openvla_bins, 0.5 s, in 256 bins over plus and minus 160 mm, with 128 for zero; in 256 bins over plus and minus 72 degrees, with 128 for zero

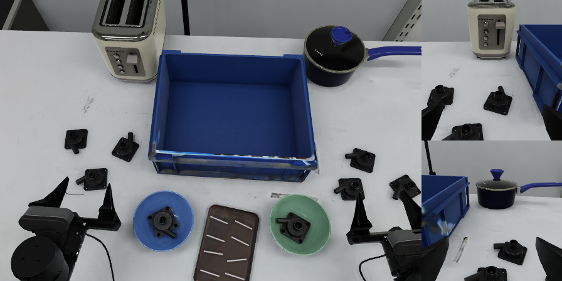R 341 116 668, -6 -84 53, 100 -6 2, 88. L -247 93 668, 10 -77 62, 100 7 -7, 88. Camera 776, 0 -44 -90

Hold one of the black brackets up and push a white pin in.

101 140 109 107 129 99 255 113 105 128 92 124 122 255
